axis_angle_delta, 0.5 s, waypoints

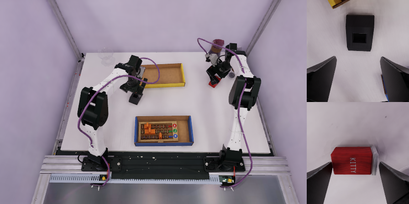R 509 -341 40, 27 30 -91, 73 -68 -1, 80. L 382 162 82, 31 -8 -95, -36 -93 -4, 77. Camera -179 25 966, 49 2 -87, 1 -100 -2

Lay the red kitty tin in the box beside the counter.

right position: -0.1 0.1 -1.2; rotation: 0.12 0.98 0.16 1.3; gripper: 8.1
left position: 0.7 -0.3 0.1; rotation: -0.82 -0.28 -0.50 3.0; gripper: 7.8
